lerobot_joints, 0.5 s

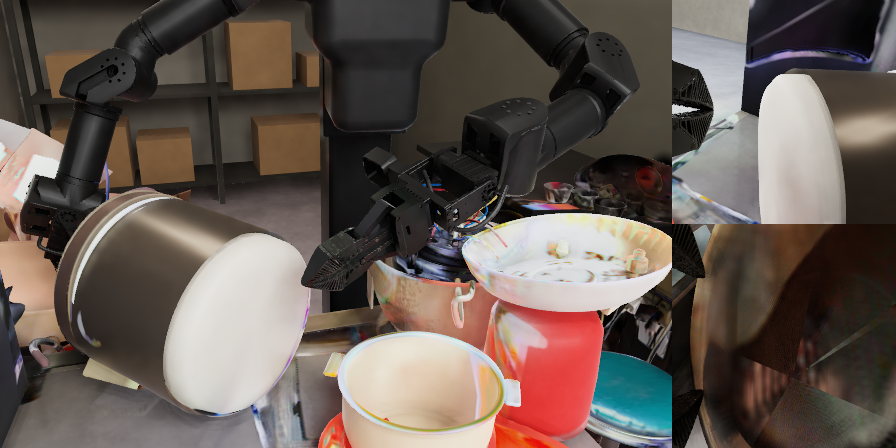R joints -7 -60 71 -42 -65 -57 41, 305 -437 14, 60 60 -52, 73 -68 6, 95. L joints -58 21 -82 -78 -23 -8 -13, 513 -192 215, 32 -86 -39, -32 28 -90, 0. Camera 1135 -258 546, -91 14 -38, 15 99 0
{"right_j1.pos": -6.9, "right_j2.pos": -59.7, "right_j3.pos": 70.8, "right_j4.pos": -42.0, "right_j5.pos": -65.5, "right_j6.pos": -56.6, "right_j7.pos": 40.6, "right_grip.pos": 100, "left_j1.pos": -58.5, "left_j2.pos": 21.4, "left_j3.pos": -81.9, "left_j4.pos": -78.5, "left_j5.pos": -22.9, "left_j6.pos": -8.4, "left_j7.pos": -12.8, "left_grip.pos": 0}

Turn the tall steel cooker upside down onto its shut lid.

{"right_j1.pos": -12.3, "right_j2.pos": -62.7, "right_j3.pos": 72.9, "right_j4.pos": -54.0, "right_j5.pos": -57.7, "right_j6.pos": -49.2, "right_j7.pos": 29.9, "right_grip.pos": 99, "left_j1.pos": -57.3, "left_j2.pos": 22.7, "left_j3.pos": -82.2, "left_j4.pos": -77.3, "left_j5.pos": -23.9, "left_j6.pos": -6.9, "left_j7.pos": -11.4, "left_grip.pos": 0}
